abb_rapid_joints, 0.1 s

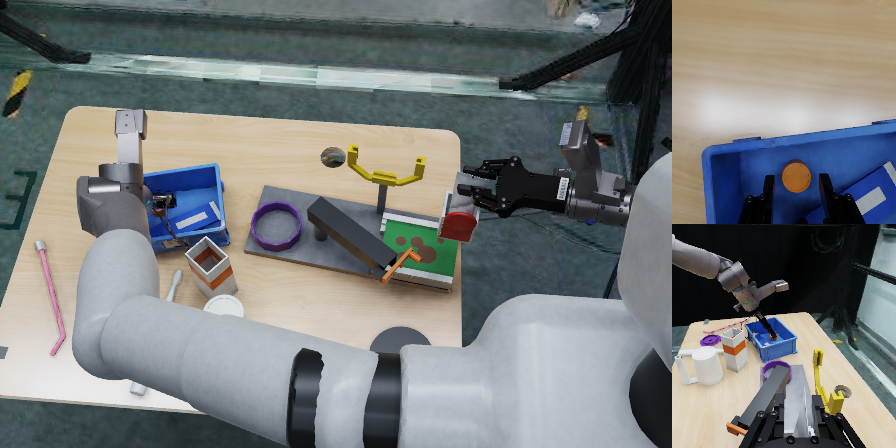R joints 21 29 -43 -92 25 7 38, 416 80 270, 24 95 -21, 97 -24 0, 25. L joints -35 55 54 -41 -66 31 -13, 474 603 39, 47 7 -88, 16 -99 0, 41. Camera -147 225 1115, 49 4 -87, 8 -100 0
T_ROB_R: MoveAbsJ [20.8,28.8,-42.9,-92.1,25.3,6.9,37.7], vmax, fine, tool0;
T_ROB_R: g_MoveTo 25.3;
T_ROB_L: MoveAbsJ [-34.5,54.8,54.1,-41.0,-66.1,31.0,-12.7], vmax, fine, tool0;
T_ROB_L: g_MoveTo 41.1;

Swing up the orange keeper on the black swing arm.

T_ROB_R: MoveAbsJ [17.9,29.5,-41.4,-89.3,27.4,-2.3,39.7], vmax, fine, tool0;
T_ROB_R: g_MoveTo 26.3;
T_ROB_L: MoveAbsJ [-31.2,61.2,51.7,-51.6,-70.5,33.9,-8.4], vmax, fine, tool0;
T_ROB_L: g_MoveTo 41.9;
